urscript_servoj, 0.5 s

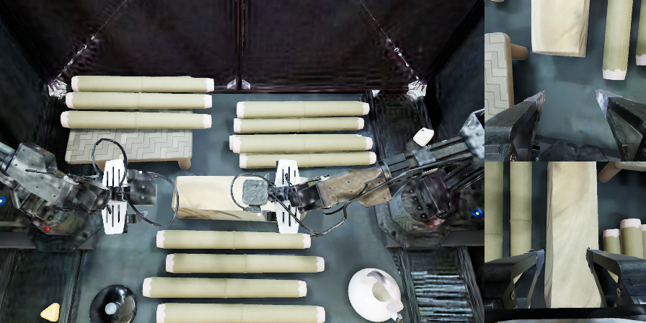R joints 13 -4 20 -27 53 24, -19 -52 188, 26 44 -86, 96 -3 28, 48. L joints -25 -34 47 27 63 -35, -14 227 181, 26 -40 -88, -96 -5 -26, 55. Camera -303 17 959, 44 -2 -90, -1 -100 2
servoj([0.2182, -0.0663, 0.3466, -0.4635, 0.9194, 0.4150]) # right
rq_move(66) # right
servoj([-0.4315, -0.5855, 0.8269, 0.4749, 1.0910, -0.6176]) # left
rq_move(38) # left

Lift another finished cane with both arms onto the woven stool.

servoj([0.7231, 0.1264, 0.3765, -0.6573, 1.0532, 1.0141]) # right
rq_move(71) # right
servoj([-0.8106, 0.0157, 0.5162, 0.6385, 1.0467, -1.0721]) # left
rq_move(43) # left
